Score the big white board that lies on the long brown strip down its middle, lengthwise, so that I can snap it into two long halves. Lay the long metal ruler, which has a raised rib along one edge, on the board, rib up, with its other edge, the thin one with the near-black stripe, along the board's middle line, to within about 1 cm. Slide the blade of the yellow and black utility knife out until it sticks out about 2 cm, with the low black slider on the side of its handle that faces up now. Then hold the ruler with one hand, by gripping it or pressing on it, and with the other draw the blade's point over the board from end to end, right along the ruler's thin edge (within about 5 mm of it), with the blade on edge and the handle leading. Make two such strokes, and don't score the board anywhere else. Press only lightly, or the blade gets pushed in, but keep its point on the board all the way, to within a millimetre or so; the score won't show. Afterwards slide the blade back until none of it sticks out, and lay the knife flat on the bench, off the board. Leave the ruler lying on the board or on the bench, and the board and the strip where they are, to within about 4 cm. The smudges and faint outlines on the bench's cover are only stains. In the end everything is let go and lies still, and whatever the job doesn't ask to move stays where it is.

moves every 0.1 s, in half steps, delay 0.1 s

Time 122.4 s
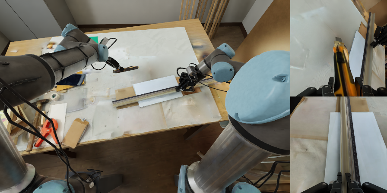C563 R539684355445582486475500597009 L459668381570568478547434441044

L508486494476496499490
L506488495479496499490
L506488495480496498490
L505490496482496499490
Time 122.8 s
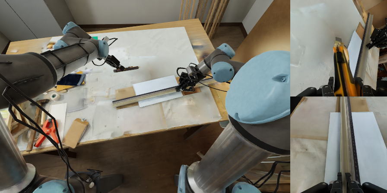C563 R539684355445582486475500597009 L460666380571565473547428449044

L505492496484496500490
L503492498486498498490
L503494498487498500490
L503494498489498499490
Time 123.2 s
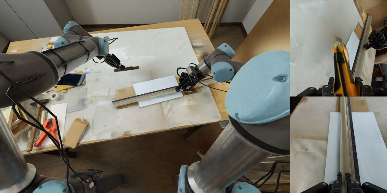C563 R539684355445582486475500597009 L461664380572563469547424455044

L503494498489498499490
L503494498489498499490
L503494498489498499490
L503494498487498500490
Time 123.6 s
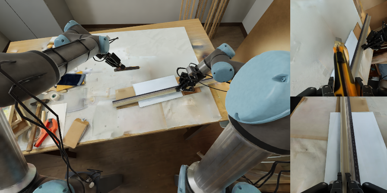C563 R539684355445582486475500597009 L461663379572561467547422459044

L502494499487496500490
L502494499487496500490
L502494499489496499490
L502494499489498499490
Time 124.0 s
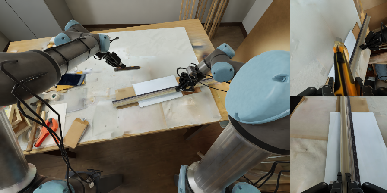C563 R539684355445582486475500597009 L462662379573559465547420463044

L500496497492498499490
L500498497493498501490
hold
hold
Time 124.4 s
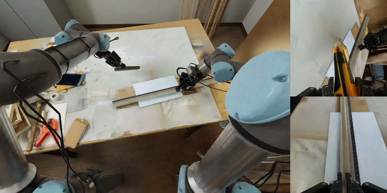C563 R539684355445582486475500597009 L462662379573557463547418466044

hold
hold
hold
hold
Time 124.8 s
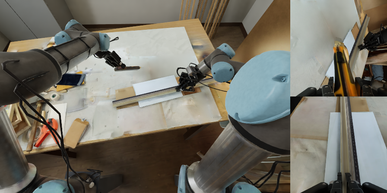C563 R539684355445582486475500597009 L462662379573557463548418468044

hold
L527504489495500497490
L596508460475496491490
L678514419451494483490
L744518379428490480490
L706514394436492484490
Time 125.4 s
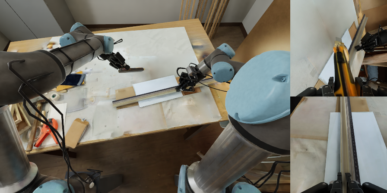C563 R539684355445582486475500597009 L471663375576551459545414476044

L706512384433492486490
L663508400444494491490
L617504426459496494490
L574502452473498495490
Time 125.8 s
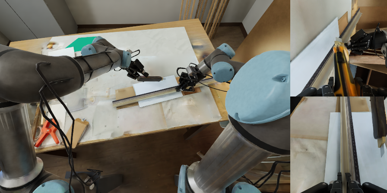C563 R539684355445582486475500597009 L496664362580534450540408502044

L540502473486500498490
L520502487492500499490
L511502491
L505500493
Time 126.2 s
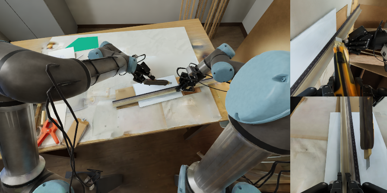C563 R539684355445582486475500597009 L503664357581529448539408510044

L502500496
hold
hold
hold
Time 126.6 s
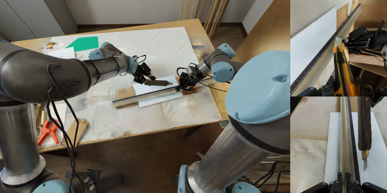C563 R539684355445582486475500597009 L503664357581528448539409511044

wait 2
L508502504
L515504503
L521504504
L525506506
L526506507
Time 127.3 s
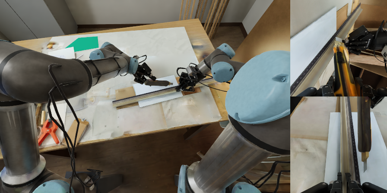C563 R539684355445582486475500597009 L504665357581528448539409511044

L525506506
L525504506
L518502504
L517502505
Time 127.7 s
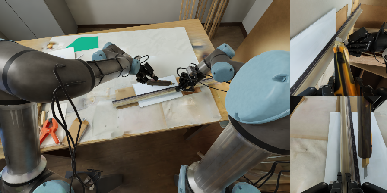C563 R539684355445582486475500597009 L507666357581528448539409511044

L515502503
L515504503
L515504503
L515504503
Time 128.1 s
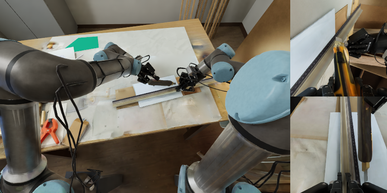C563 R539684355445582486475500597009 L509666358581528448539409511044

L514502504
L514502504
L511502504
L510502503
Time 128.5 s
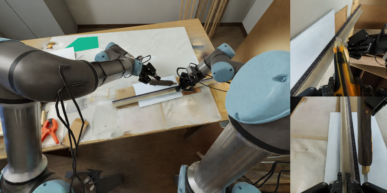C563 R539684355445582486475500597009 L510666358581528448539409511044

L507504502
L507504502
L507504502
L507506502
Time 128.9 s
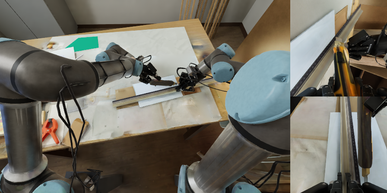C563 R539684355445582486475500597009 L511667358581528448539409511044

L507506502
L508506501
L508506501
L508506501
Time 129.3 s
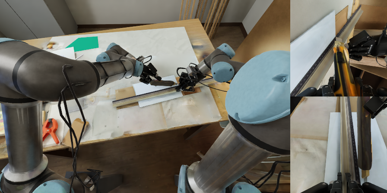C563 R539684355445582486475500597009 L512668358581528448539409511044

L507506502
L506504501
L503502500
hold
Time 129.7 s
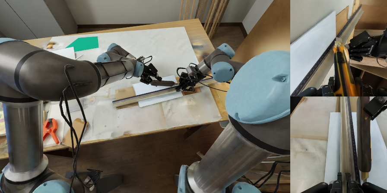C563 R539684355445582486475500597009 L512668358581528448539409511044

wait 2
L492504496
L481506492
L470506491
L460504488
L456502489
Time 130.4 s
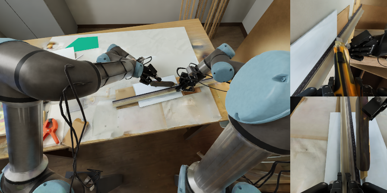C563 R539684355445582486475500597009 L511669358581528448539408511043

L453498489
L453498489
L452498487
L452498487
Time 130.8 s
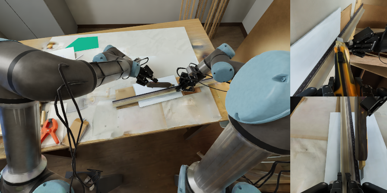C563 R539684355445582486475500597009 L506669356581528448539408511043

L452498487
L453498489
L453498489
L453498489
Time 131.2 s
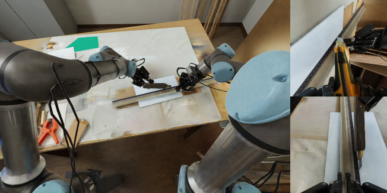C563 R539684355445582486475500597009 L501669355581528448539408511043

L452498487
L452498487
L452498487
L452498487
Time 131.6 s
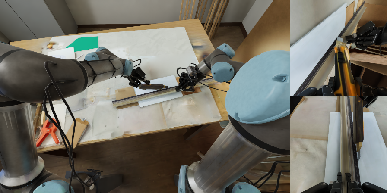C563 R539684355445582486475500597009 L495670353581528448539408511043

L452498487
L452498487
L452498487
L452498487
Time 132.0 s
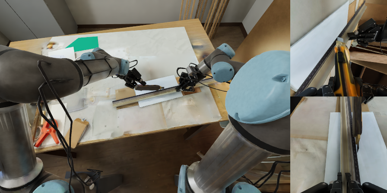C563 R539684355445582486475500597009 L490670352581528448539408511043

L452498487
L452498487
L453498489
L453498489
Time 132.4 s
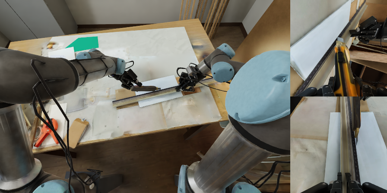C563 R539684355445582486475500597009 L484670351581528448539408511043

L453498489
L452498487
L452498487
L452498487
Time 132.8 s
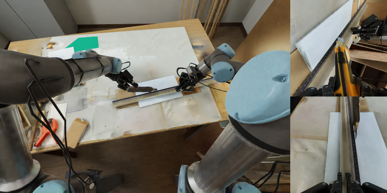C563 R539684355445582486475500597009 L479670349581528448539408511043

L452498487
L453498486
L453498486
L453498486
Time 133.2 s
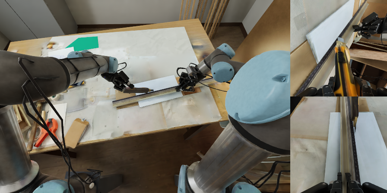C563 R539684355445582486475500597009 L474670348581528448539408511043

L452498487
L452498487
L452496487
L452496487
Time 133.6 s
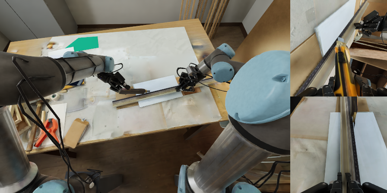C563 R539684355445582486475500597009 L468670346581528448539408511043

L453496486
L453498486
L453498486
L453498486
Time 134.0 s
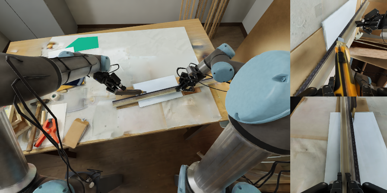C563 R539684355445582486475500597009 L463670345581528448539408511043

L452496487
L452496487
L452496487
L453496486
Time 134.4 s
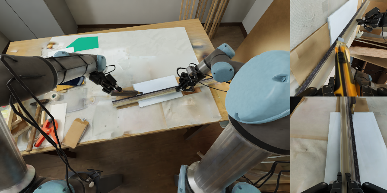C563 R539684355445582486475500597009 L458670344581528448539408511043

L454496487501500502490
L464496490
L467496490
L467496490
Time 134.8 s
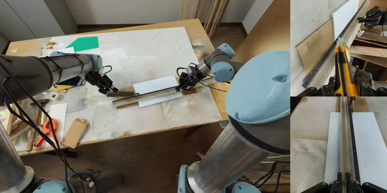C563 R539684355445582486475500597009 L453670342581528448539409511043

L470496491
L470496491
L473496491
L473496491500500503490
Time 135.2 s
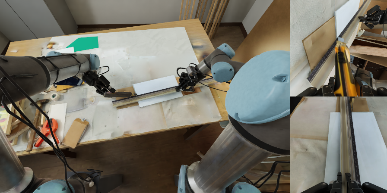C563 R539684355445582486475500597009 L449670341580529448539409511043

L477496493
L478486495
L481474495
L482464496
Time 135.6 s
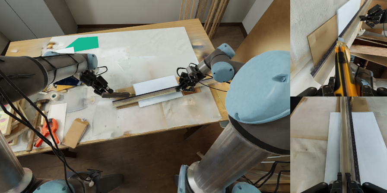C563 R539684355445582486475500597009 L447669341580529448540409511043

L483456498
L486464498
L489474499
L492484499
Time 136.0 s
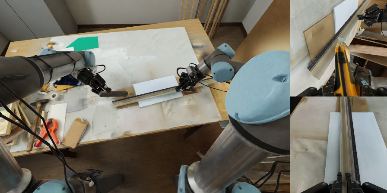C563 R539684355445582486475500597009 L445665340580529448541409511043

L494490499
L497494500
hold
hold
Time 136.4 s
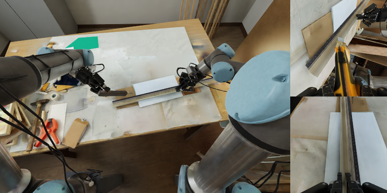C563 R539684355445582486475500597009 L444664340580530448541409511043

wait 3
L515506509
L553512529500500503490
L611520557501500507490
L678524581502498509490
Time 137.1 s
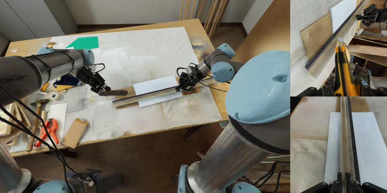C563 R539684355445582486475500597009 L446664342580530448541409510043

L738520592502498509490
L702512572
L729502561
L735492544497502500490
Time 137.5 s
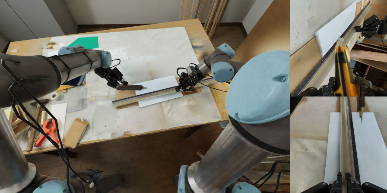C563 R539684355445582486475500597009 L469666352579534449544411510043

L734486529495502497490
L699484517495502497490
L640488507496502495490
L587492500
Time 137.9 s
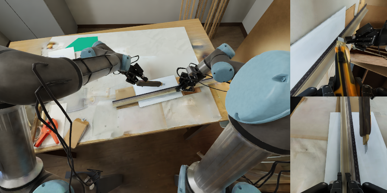C563 R539684355445582486475500597009 L495665356579533448544411511043

L544496498
L522498498
L512500499
L504502499
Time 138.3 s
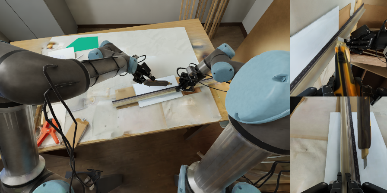C563 R539684355445582486475500597009 L503664356579531448543410511043

L503502500
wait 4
L507502502
L515504503
L519506505
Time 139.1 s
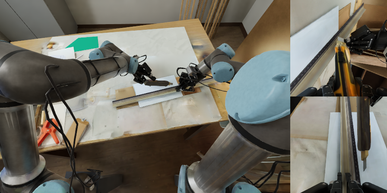C563 R539684355445582486475500597009 L504665356579531448543410511043

L525506506
L523506507
L523506507
L522504505
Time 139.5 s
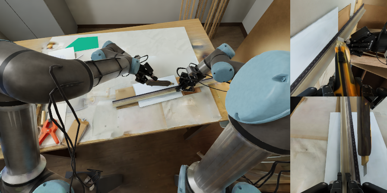C563 R539684355445582486475500597009 L506665357579531448543410511043

L517504505
L515502503
L514502504
L514502504
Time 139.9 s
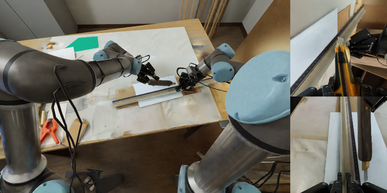C563 R539684355445582486475500597009 L508666357579531448543410511043

L514504504
L512504503
L512504503
L512502503
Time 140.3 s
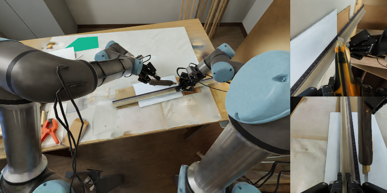C563 R539684355445582486475500597009 L510666358579531448543410511043

L510502503
L507502502
L506504501
L506504501
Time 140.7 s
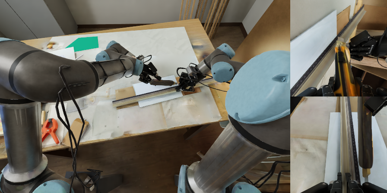C563 R539684355445582486475500597009 L511667358579531448543410511043

L506504501
L506506501
L506506501
L506506501
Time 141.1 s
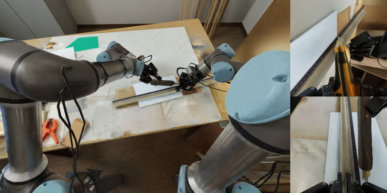C563 R539684355445582486475500597009 L512667358579531448543410511043

L504506502
L504506502
L504504502
L503504500
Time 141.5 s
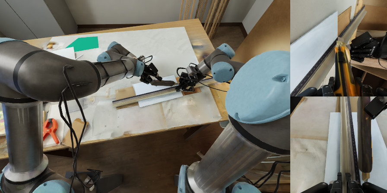C563 R539684355445582486475500597009 L512668358579531448543410511043

hold
hold
hold
hold
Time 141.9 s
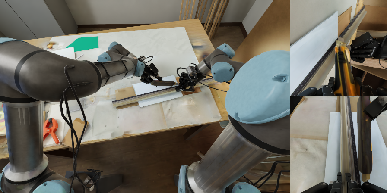C563 R539684355445582486475500597009 L513669359579531448543410511043

L489502496
L478504492
L469504489
L460502488
L454500487
L454500487
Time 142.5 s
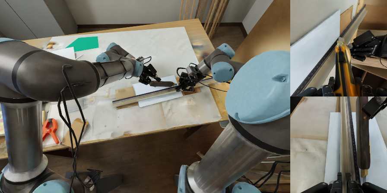C563 R539684355445582486475500597009 L510669358579531448542410511043

L453500489
L453500489
L452498487
L452498487
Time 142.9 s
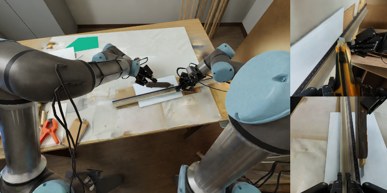C563 R539684355445582486475500597009 L505669356579531448543410511043

L452498487
L452498487
L453498489
L453498489
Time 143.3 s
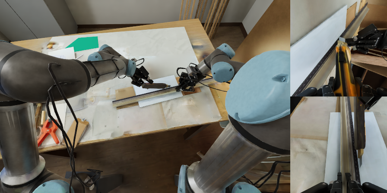C563 R539684355445582486475500597009 L499670355579531448543410511043

L453498489
L452498487
L452498487
L452498487
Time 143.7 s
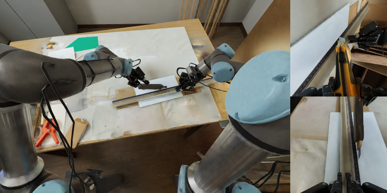C563 R539684355445582486475500597009 L494670353579531448543410511043

L452498487
L452498487
L453498489
L453498489
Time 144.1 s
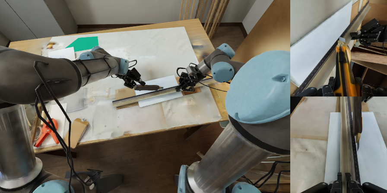C563 R539684355445582486475500597009 L489670352579531448543410511043

L453498489
L452498487
L452498487
L452498487
